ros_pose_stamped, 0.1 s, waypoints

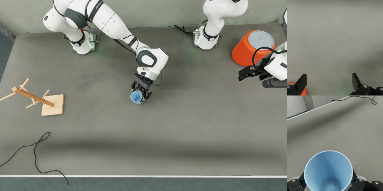R 512 -49 117, 58 -52 -63, -68 -73 -2, 78. L 542 489 440, -5 -2 -100, 0 -100 2, 89. Camera 820 42 1047, -33 -4 -94, 1 100 -5
right_pose: {position: {x: 0.5122, y: -0.0492, z: 0.1169}, orientation: {x: 0.840, y: -0.333, z: 0.403, w: 0.150}}
right_gripper: {position: 0.0779}
left_pose: {position: {x: 0.5417, y: 0.4892, z: 0.4396}, orientation: {x: 1.000, y: -0.002, z: -0.026, w: 0.011}}
left_gripper: {position: 0.0893}

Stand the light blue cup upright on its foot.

right_pose: {position: {x: 0.5241, y: -0.0303, z: 0.0980}, orientation: {x: 0.826, y: -0.326, z: 0.436, w: 0.141}}
right_gripper: {position: 0.0380}
